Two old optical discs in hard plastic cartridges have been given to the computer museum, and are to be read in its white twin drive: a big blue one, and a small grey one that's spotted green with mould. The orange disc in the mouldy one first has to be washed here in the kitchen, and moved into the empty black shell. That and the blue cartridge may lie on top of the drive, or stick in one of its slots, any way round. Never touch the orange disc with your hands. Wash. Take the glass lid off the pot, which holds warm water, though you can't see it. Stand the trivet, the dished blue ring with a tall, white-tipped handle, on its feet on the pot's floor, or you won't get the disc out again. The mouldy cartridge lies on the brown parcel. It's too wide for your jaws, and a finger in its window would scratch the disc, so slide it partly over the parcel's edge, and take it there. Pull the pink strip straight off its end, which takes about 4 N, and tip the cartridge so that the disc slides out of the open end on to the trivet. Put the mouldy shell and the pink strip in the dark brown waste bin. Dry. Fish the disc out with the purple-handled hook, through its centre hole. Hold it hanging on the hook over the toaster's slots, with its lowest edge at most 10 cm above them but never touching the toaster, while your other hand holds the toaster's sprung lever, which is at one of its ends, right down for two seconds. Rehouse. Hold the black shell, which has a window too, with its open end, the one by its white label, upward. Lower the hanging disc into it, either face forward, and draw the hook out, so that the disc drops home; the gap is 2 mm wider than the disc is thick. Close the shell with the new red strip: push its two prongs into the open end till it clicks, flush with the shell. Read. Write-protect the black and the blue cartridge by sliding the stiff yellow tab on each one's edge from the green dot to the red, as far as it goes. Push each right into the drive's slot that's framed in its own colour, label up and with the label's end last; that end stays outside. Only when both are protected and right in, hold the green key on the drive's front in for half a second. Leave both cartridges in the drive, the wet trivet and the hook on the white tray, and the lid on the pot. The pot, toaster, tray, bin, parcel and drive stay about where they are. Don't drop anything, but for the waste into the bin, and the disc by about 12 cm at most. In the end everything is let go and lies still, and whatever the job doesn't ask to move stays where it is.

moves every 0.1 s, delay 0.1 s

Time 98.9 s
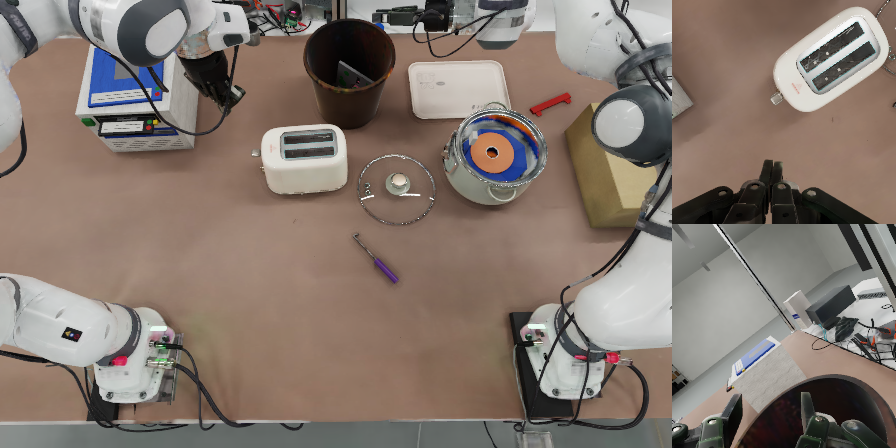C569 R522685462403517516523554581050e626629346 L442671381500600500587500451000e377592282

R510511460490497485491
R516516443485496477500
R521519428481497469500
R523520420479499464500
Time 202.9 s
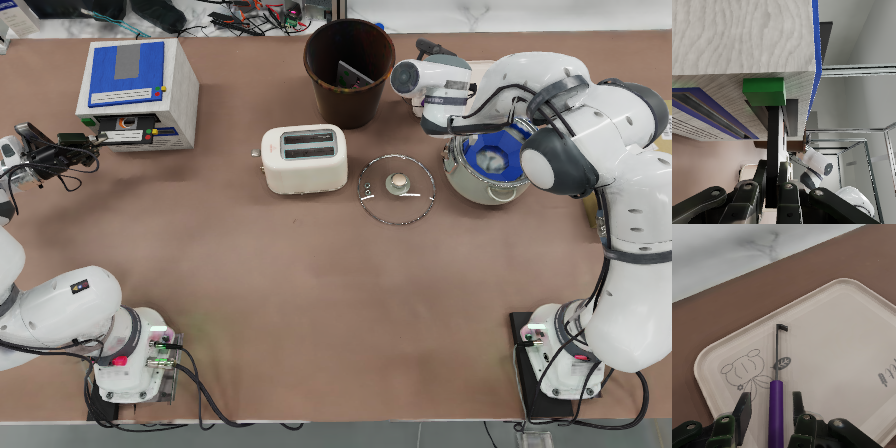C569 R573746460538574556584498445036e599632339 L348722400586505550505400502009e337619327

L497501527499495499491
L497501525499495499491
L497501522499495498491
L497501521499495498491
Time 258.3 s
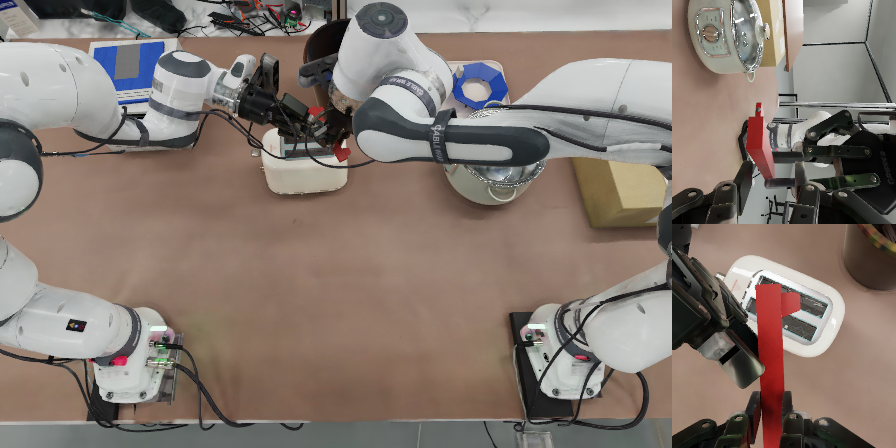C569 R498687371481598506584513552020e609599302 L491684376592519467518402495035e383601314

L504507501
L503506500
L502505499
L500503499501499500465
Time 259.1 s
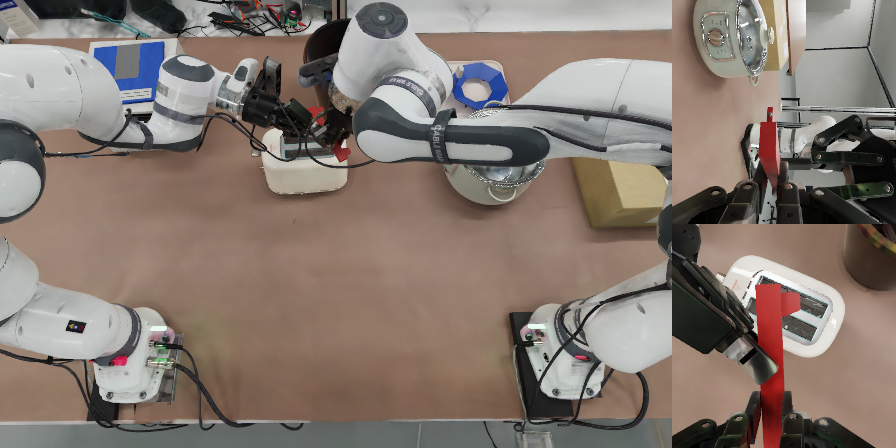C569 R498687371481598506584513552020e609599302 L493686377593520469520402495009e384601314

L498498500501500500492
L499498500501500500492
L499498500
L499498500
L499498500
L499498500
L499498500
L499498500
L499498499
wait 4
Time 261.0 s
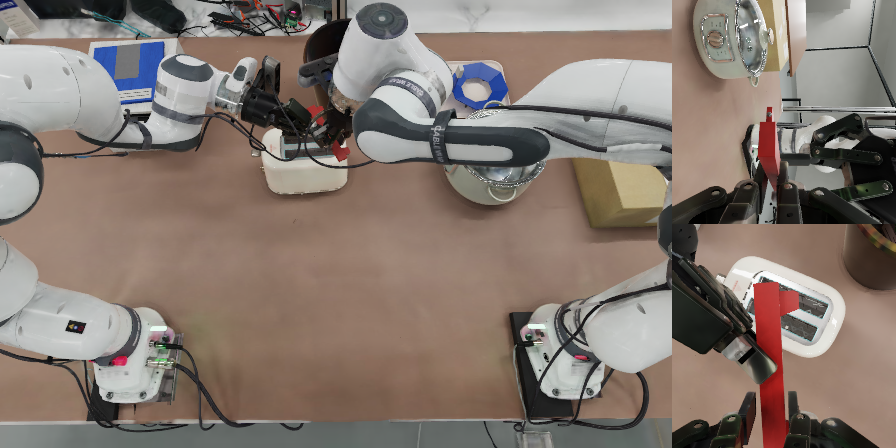C569 R497687371481598507585513552034e609599302 L493685377593521469520402493009e384601313

L500502499
R500498501 L500503499
R500498501 L500503500
R500498501 L501502500
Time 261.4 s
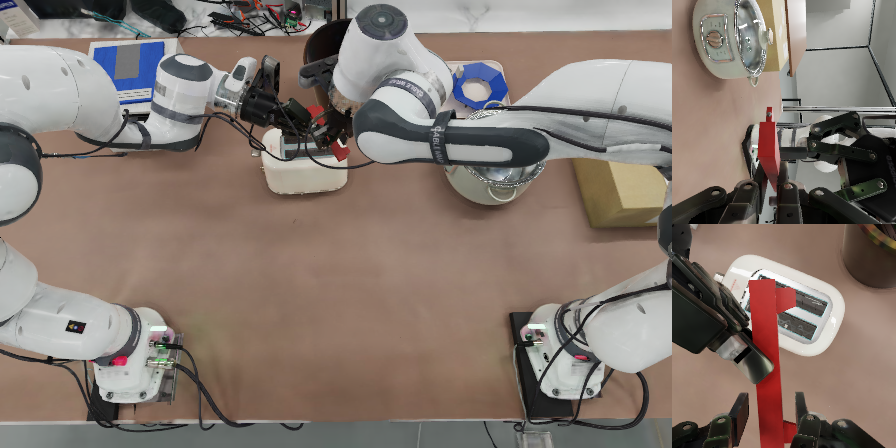C569 R498688371481598506585513551041e609599302 L492685376593521470520402493009e384601313

R500498501
R500498501
R500498501
R500498501
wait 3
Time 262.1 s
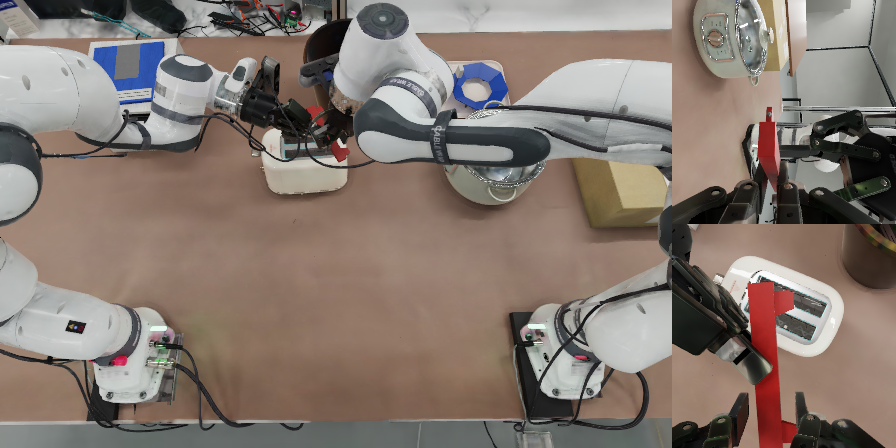C569 R498687371481598507585513551041e609599302 L492685376593521469520402494009e384601313

hold
hold
hold
L501499502
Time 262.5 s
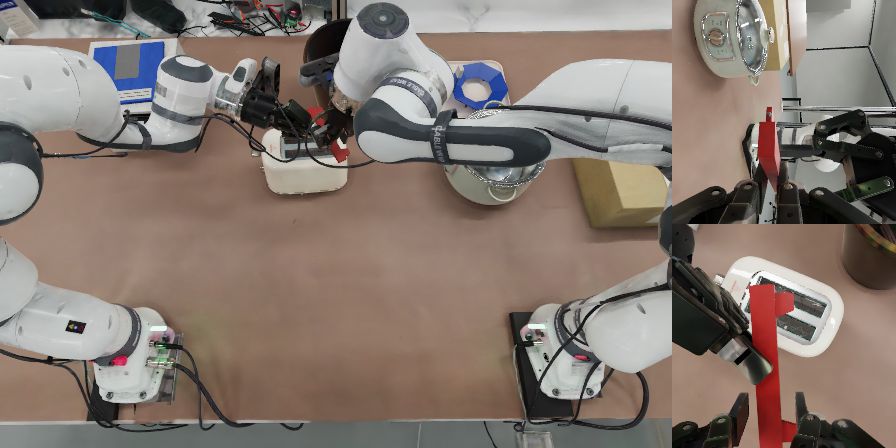C569 R498687371481598507585513551041e610598302 L492686376593521469520402494009e384601313

L501499502
L501499502
L501499502
L501499502
L501499502
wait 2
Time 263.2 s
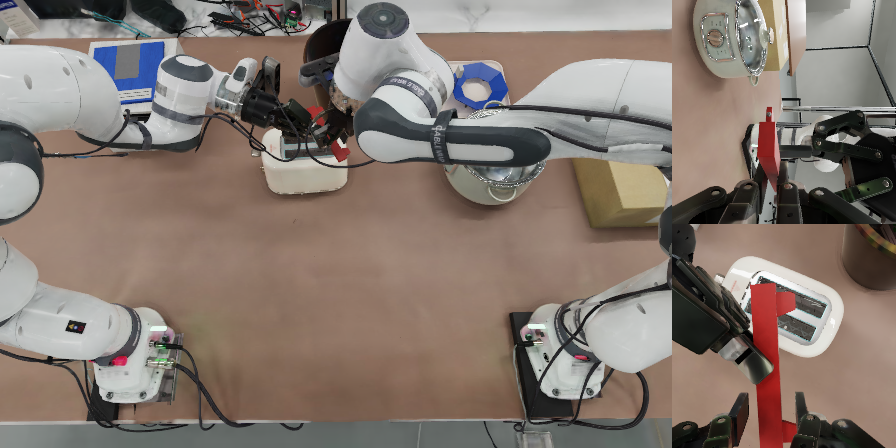C569 R498687371481598507585513552041e610598302 L493686377593521469520402494009e384601313

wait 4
R501492499
R502483498
R507470497
R512459496
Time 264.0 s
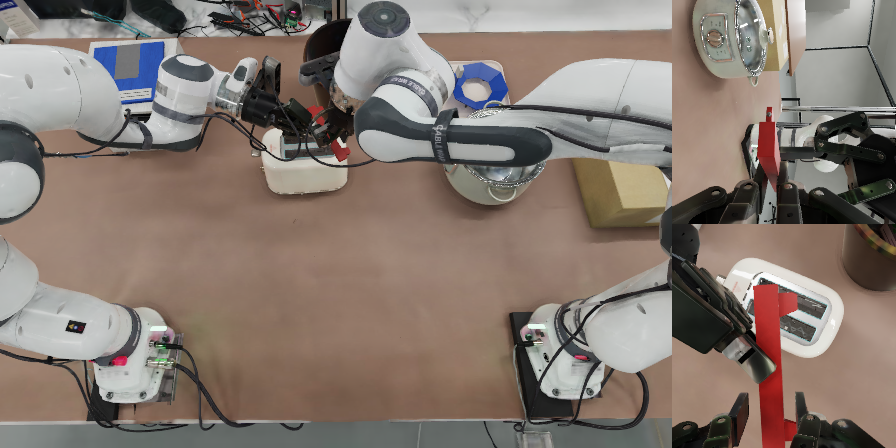C569 R498686371480598507584514552041e610598301 L493686377593520469519402494009e384601314

R525461495 L490502500499499499492
R536467494 L480504501499497499492
R550478494 L460509502499493498492
R563487492 L443514501500490497492
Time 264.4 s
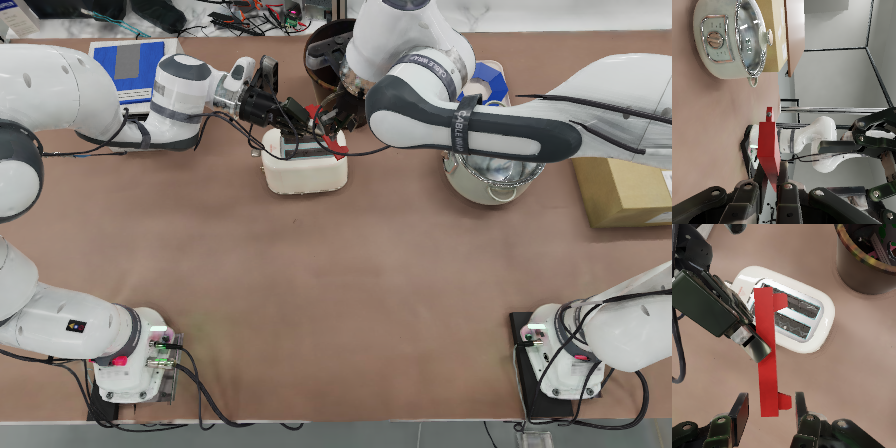C569 R503675371479597507584515552041e614595296 L491686378593519470519402495009e383601314

R568492491 L427518498501488496492
R569494489 L417517495503486496492
R561494488 L414515492503484496492
R552495487 L414513490503483497492
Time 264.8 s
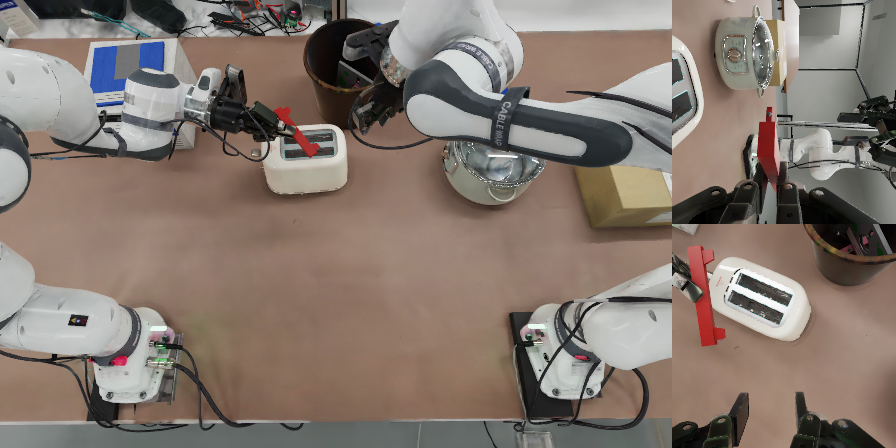C569 R519671371479598507584514552041e622592287 L471692382597515480515401500009e378600313

R540497488 L416513489503482498492
R530498489 L418513488503482498492
R519500491 L419513489504482498492
R512501492 L420513489504481499492
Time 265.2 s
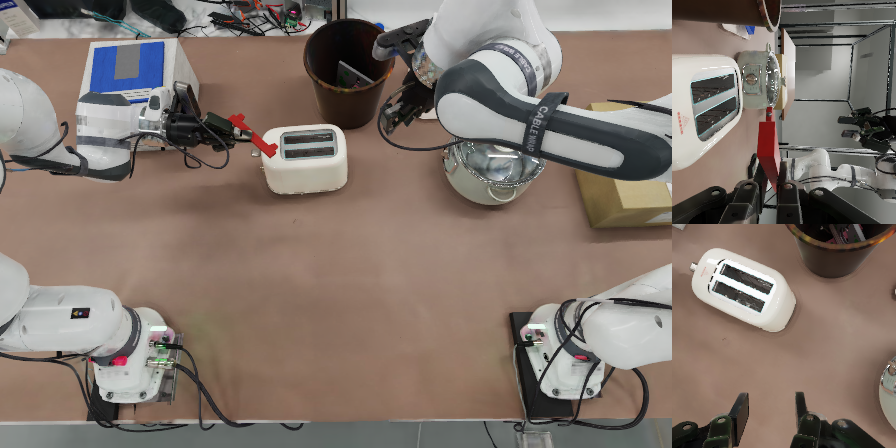C569 R530670370479598508584514552041e627591279 L446698383599512498512401502009e371598309

R507501493 L420514489504481499492
R506501494 L421515488503481500492
R505500495 L422515486503481500492
R505500495 L423516485504482500492
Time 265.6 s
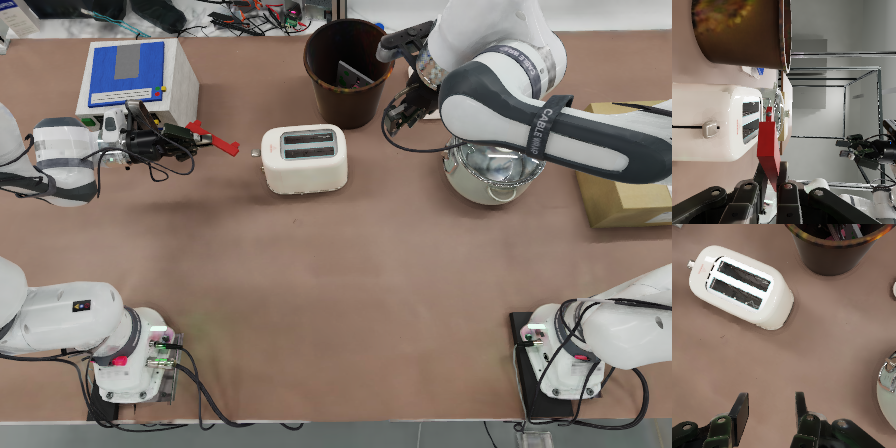C569 R531670369480598508584514552041e628591278 L421704385598510519510401504009e365598307

R505499496 L424518484504482500492
R504499497 L424520484504482500492
R503499498 L425524484503482499492
L427528485503482499492
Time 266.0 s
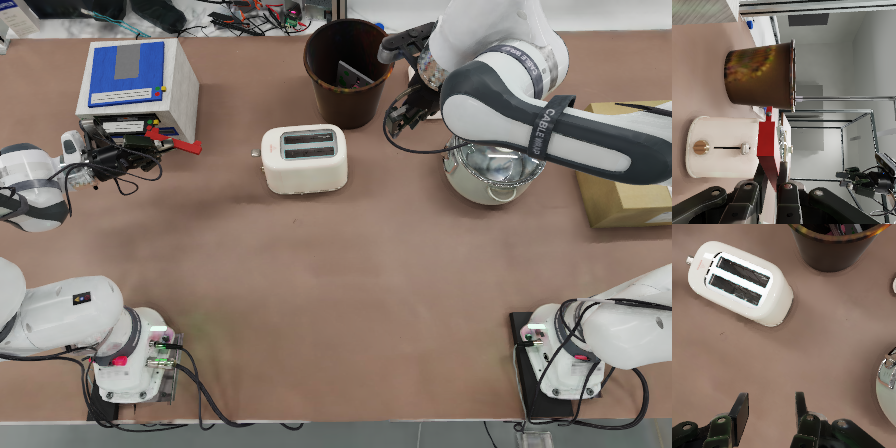C569 R532670368480598507584513552041e628591277 L396708385591509541508400504009e358598307

L430530486503483498492
L432532487504483497492
L439530492504485497492
L443529499504486497492
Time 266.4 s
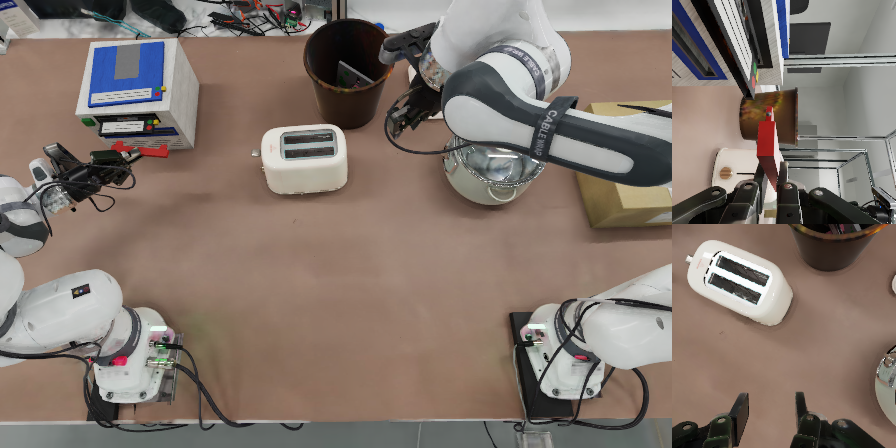C569 R533670368481598507585513552041e629591277 L373716383581505559503400503009e349603311

L460522513503491498492
L475515524502494499492
L490509525
L500504522
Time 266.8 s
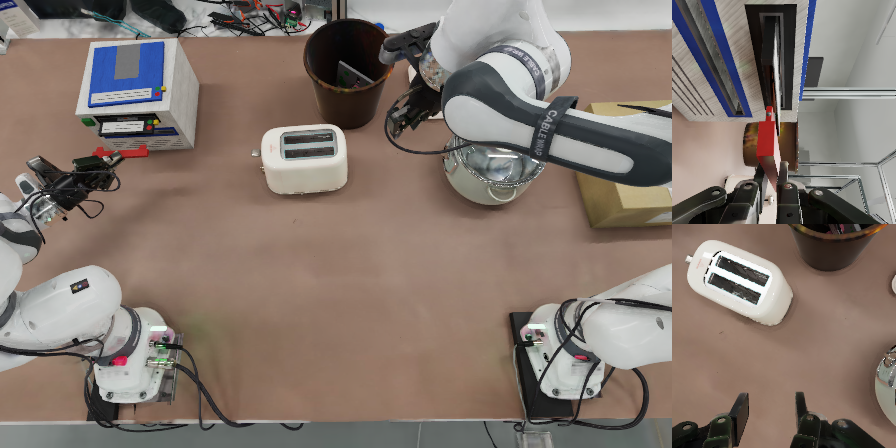C569 R533670368481598507585513552041e629591277 L359722387573501568500400502009e341609318

L504501513
L505501506
L504501501
L504502499
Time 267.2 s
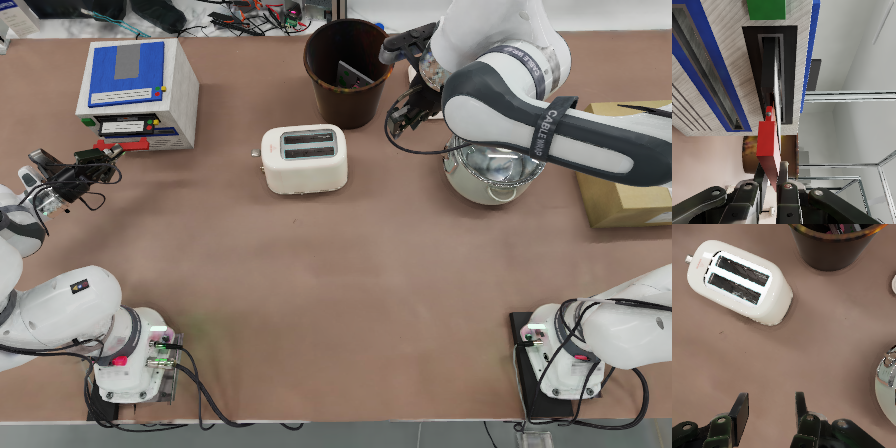C569 R533670368481598507585513552041e629591277 L359722392573500568500400500009e341611320

L504502499
L504502499
L503502499
L502502498
L501502498
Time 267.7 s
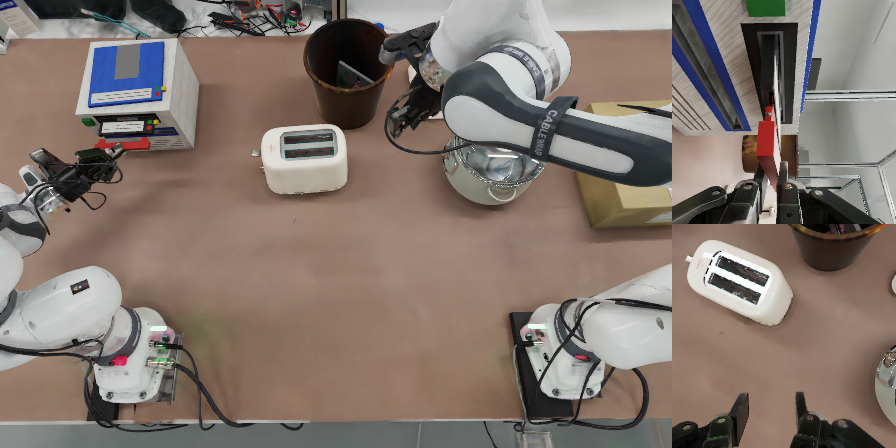C569 R533670368481598507585513552041e629591277 L359722392574500568500400500009e341611321

L500501498
L500501498
L500501498
hold
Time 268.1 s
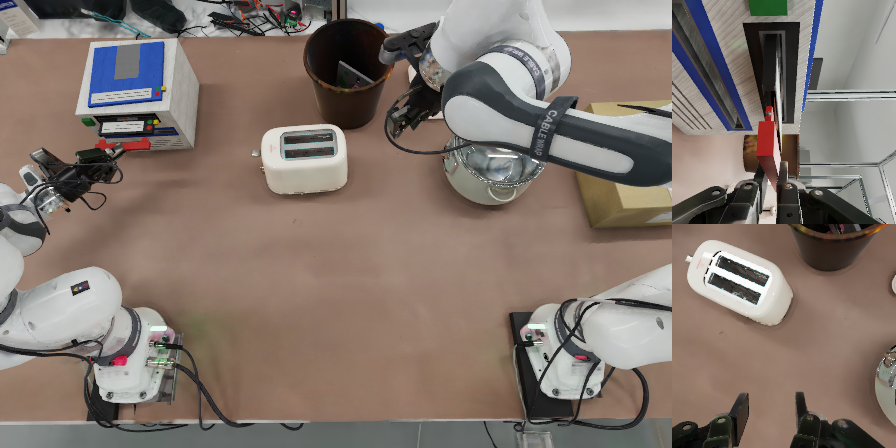C569 R533670368481598507585513552041e629591277 L359722392574501568500400501009e342611321

hold
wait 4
L500498502
L500498504
L500498506
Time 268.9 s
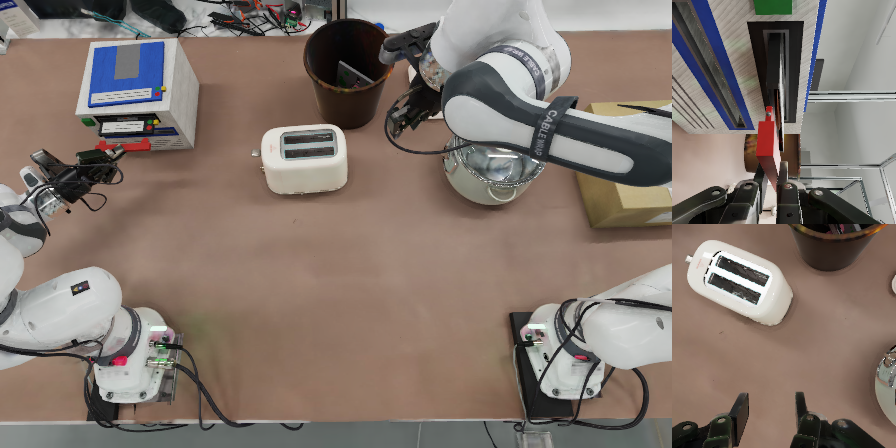C569 R533670368481598507585513552041e629591277 L359723391573501568500400502009e342611321

L501498507500500501492
L501498508
L501498508
L500497508
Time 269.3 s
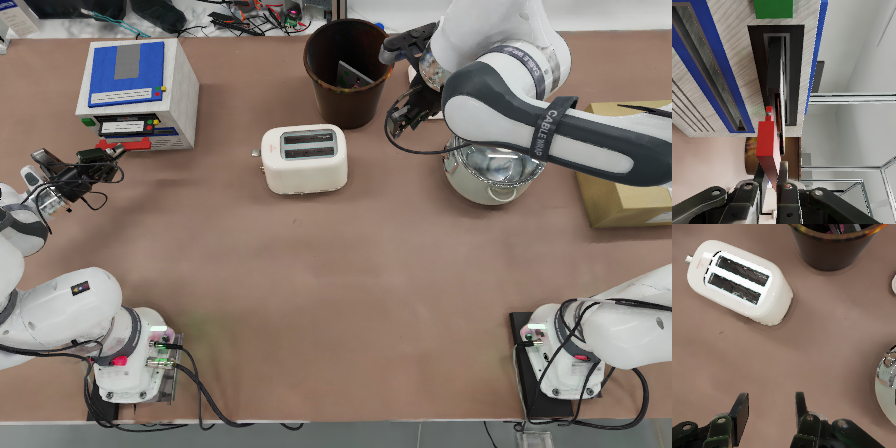C569 R533670368481598507585513552041e629591277 L359723392573501569500400502009e342611321

L500497508
L499497509
L499497510
L499497509
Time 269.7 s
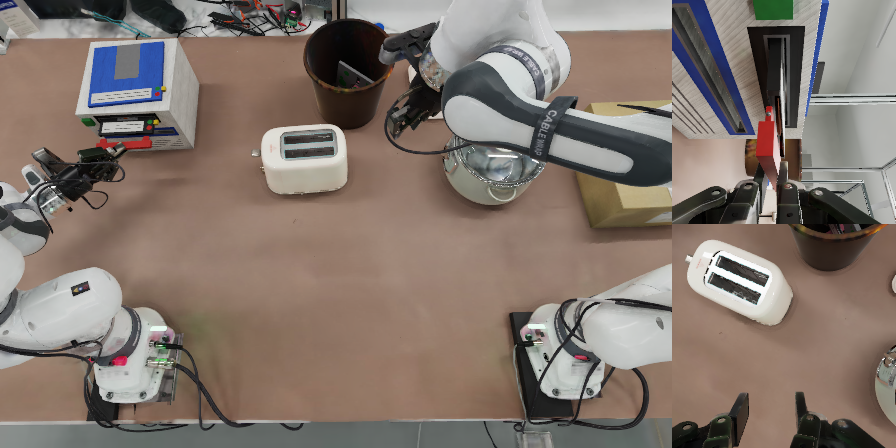C569 R533670368481598507585513552041e628591277 L360723393572502569501400501009e342611321

L499497508
L499497507
L499497507
L499497506
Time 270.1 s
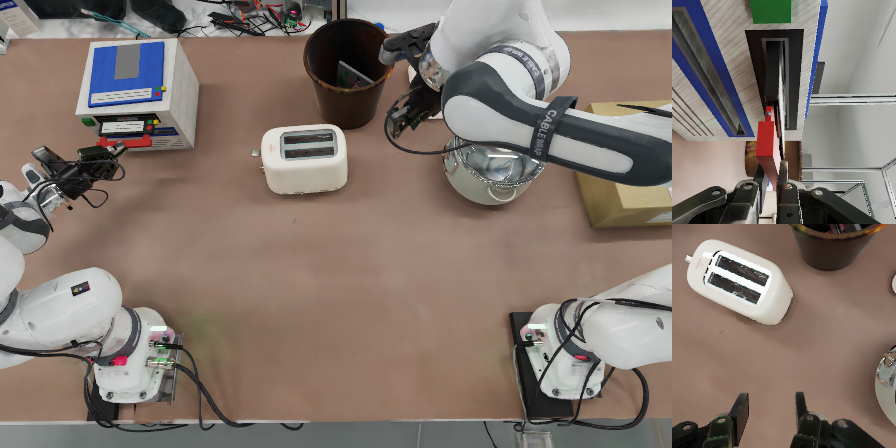C569 R533670368481598507585513552041e628591277 L359723394573502569501400501009e343611321

L500498503
hold
hold
hold
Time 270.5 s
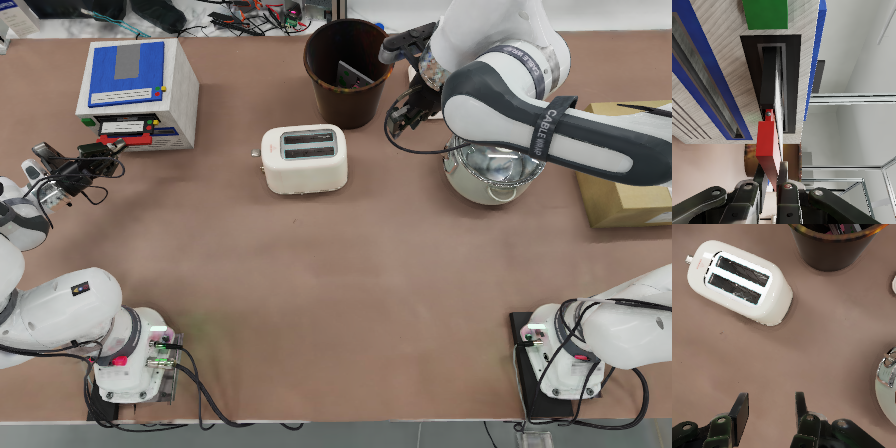C569 R533670368480598507585513552041e628591277 L359723396573502568501400502009e343611322

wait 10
L501499499
L501499499
L501499499
L501499499
L501499499
L501499499
L501499501
L501499503
L501500505
L500500507
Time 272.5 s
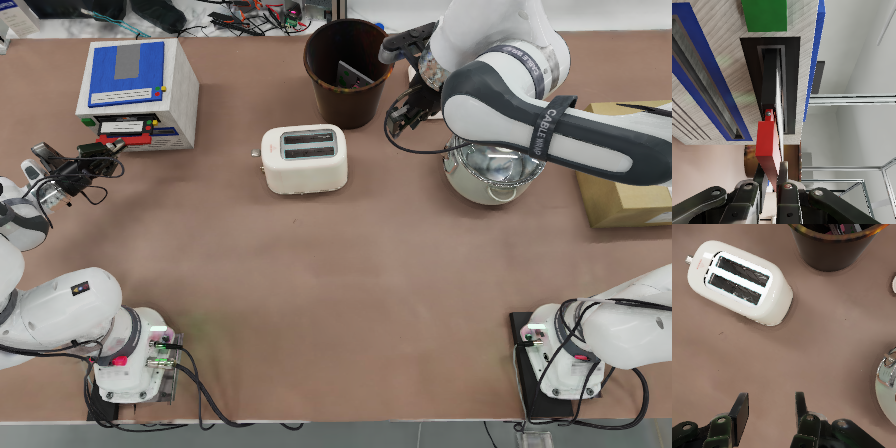C569 R533670368480598507585513552041e628591277 L359722396573502568501400501009e342611321

L499501509
L497501511
L496501513
L496501515
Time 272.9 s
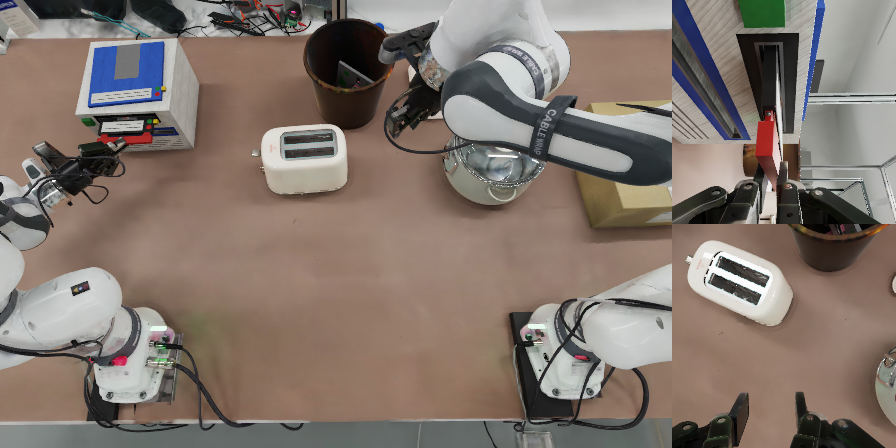C569 R533670368480598507585513552041e628591277 L360722396574501568501400501009e343611321

L496502517
L495501519
L495501519
L495501518
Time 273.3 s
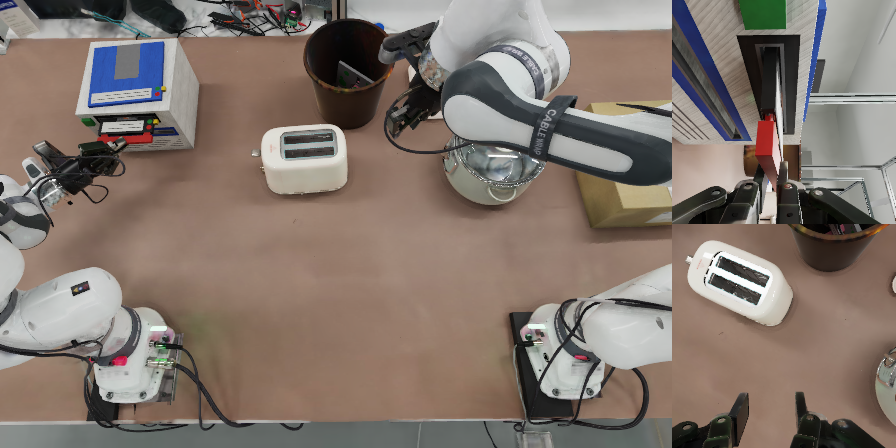C569 R533670368480598507585513552041e628591277 L360722397574502567501400502009e343611321

L496502515
L496502513
L496502511
L497502510
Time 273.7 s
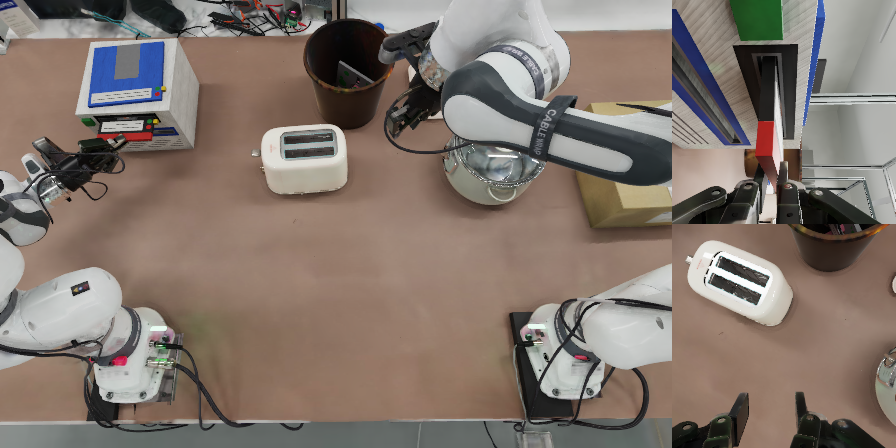C569 R533670368480598507585513552041e628591277 L360722399574503567502400502009e343611321

L497502510
L497502510
L497502507
L497502504
L497502500
L497502497
L497502494
L498502491
L498502487
L498502484
L499502481
L500501478
L501500476
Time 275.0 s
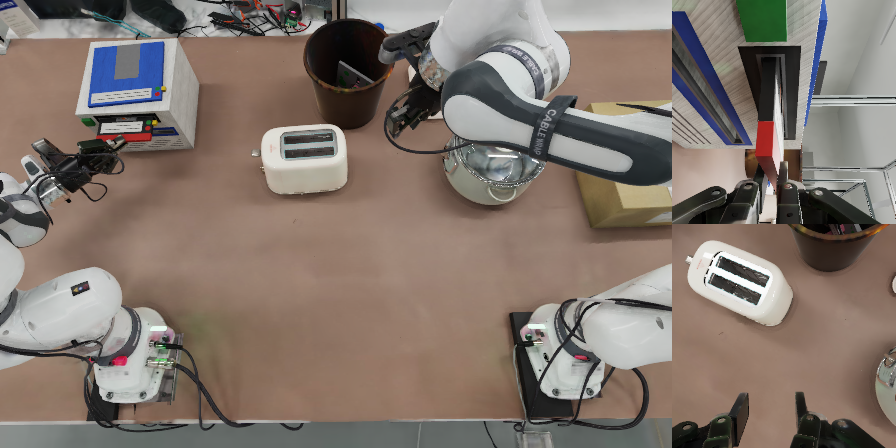C569 R533670368480598507585513552041e628591277 L359722398573503568501400503009e343611321

L501500475
L501499477
L501500478
L501500480
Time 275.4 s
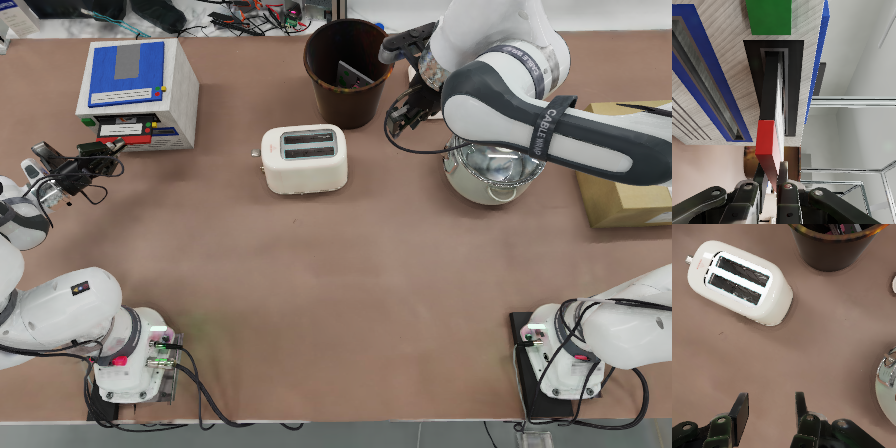C569 R533670368480598507585513552041e628591277 L359722396573502569500400503009e342611321

L501500480502501502492
L501500480502501502492
L501500481
L502499484
L502497489
